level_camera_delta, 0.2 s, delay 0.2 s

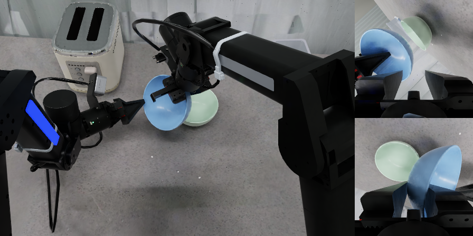R 28 597 446, -8 96 27, -89 6 -46, 20. L -87 626 438, 78 22 59, -53 74 42, 43. Camera 748, 2 84 54, 100 -2 0

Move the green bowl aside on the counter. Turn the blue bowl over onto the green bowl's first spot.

R514482489526473493480 L474473481494504523502
